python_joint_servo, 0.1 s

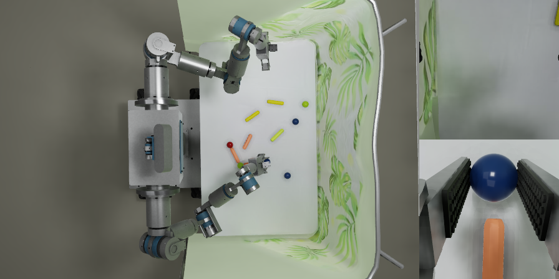R joints 133 -95 -121 -86 7 101 27, 498 -91 53, 45 6 -89, 11 -99 -1, 33. L joints 13 106 61 102 61 -141 -124, 458 385 333, 28 2 -96, 2 -100 -2, 92. Camera 163 26 1991, 2 0 -100, 100 -2 2
right.servo_j([2.316, -1.654, -2.107, -1.508, 0.118, 1.763, 0.469])
right.gripper.move(0.033)
left.servo_j([0.222, 1.842, 1.058, 1.787, 1.071, -2.453, -2.161])
left.gripper.move(0.092)

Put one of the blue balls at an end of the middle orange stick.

right.servo_j([2.308, -1.651, -2.114, -1.494, 0.118, 1.743, 0.469])
right.gripper.move(0.023)
